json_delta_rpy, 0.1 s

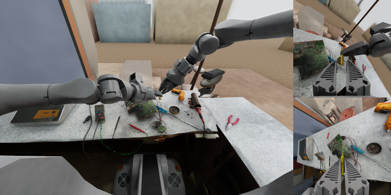R 330 -65 206, 17 49 -86, -2 -87 -50, 12. L 280 -39 207, 64 -55 -55, -20 -80 56, 40. Base. Camera -231 25 573, 81 0 -59, 0 -100 1

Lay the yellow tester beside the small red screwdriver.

{"right": {"grip": 0.04}, "left": {"position": {"x": 4.4, "y": -3.5, "z": -3.7}, "grip": 0.35}}
